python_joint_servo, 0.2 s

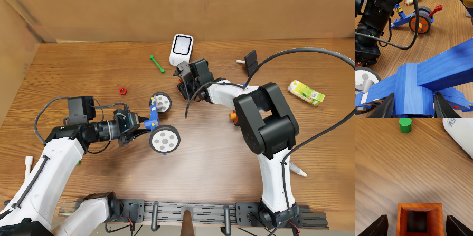R joints 26 131 83 -1 -10 -12, 496 23 29, 51 45 -73, 68 -74 3, 54. L joints 8 70 39 -35 61 71, 251 136 183, 32 -85 -43, -95 -29 -13, 33. Camera 42 6 748, 38 5 -92, 2 -100 -5
right.servo_j([0.452, 2.289, 1.448, -0.025, -0.179, -0.213])
right.gripper.move(0.054)
left.servo_j([0.146, 1.218, 0.676, -0.606, 1.071, 1.233])
left.gripper.move(0.033)

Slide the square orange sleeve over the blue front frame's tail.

right.servo_j([0.454, 2.297, 1.450, -0.006, -0.175, -0.201])
right.gripper.move(0.053)
left.gripper.move(0.012)
